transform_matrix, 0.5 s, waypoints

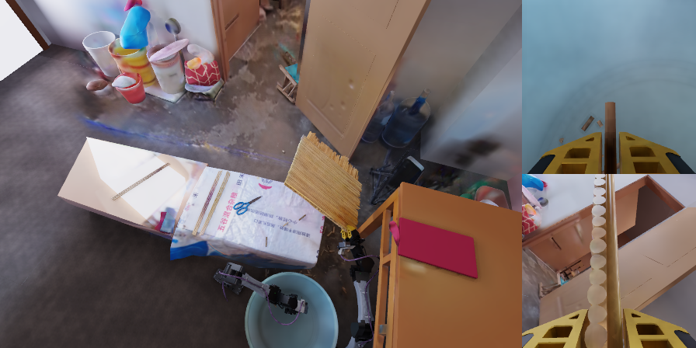R 487 -68 520, 52 76 38, 14 -52 84, 17. L 88 -60 141, 21 -72 -67, -96 -27 -1, 7. Camera -134 70 1772, 45 28 -85, 52 -85 0
right matrix: -0.842 0.144 0.521 0.487 0.383 -0.520 0.763 -0.068 0.380 0.842 0.383 0.520; gripper: 0.017
left matrix: 0.170 -0.964 0.206 0.088 -0.646 -0.267 -0.715 -0.060 0.744 -0.012 -0.668 0.141; gripper: 0.007

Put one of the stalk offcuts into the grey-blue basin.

right matrix: -0.841 0.145 0.521 0.487 0.383 -0.520 0.764 -0.068 0.381 0.842 0.382 0.520; gripper: 0.000
left matrix: 0.100 -0.988 0.117 0.073 -0.657 -0.154 -0.738 -0.086 0.747 -0.003 -0.665 0.080; gripper: 0.001
